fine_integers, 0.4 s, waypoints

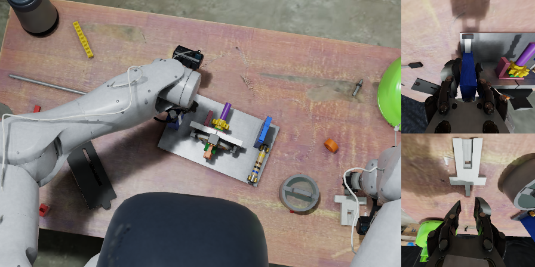R 303 -388 54, 0 0 -100, -8 100 0, 30. L 434 75 75, 3 -1 -100, -23 -97 0, 29. Camera 181 -15 1303, 15 2 -99, 15 -99 0
30285,-38759,5354,1225,-31363,67,2992,43362,7524,7482,31134,-3640,472,2910

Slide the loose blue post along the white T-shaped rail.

30282,-38751,5356,1215,-31372,61,2859,44140,7333,7466,31132,-3631,413,0
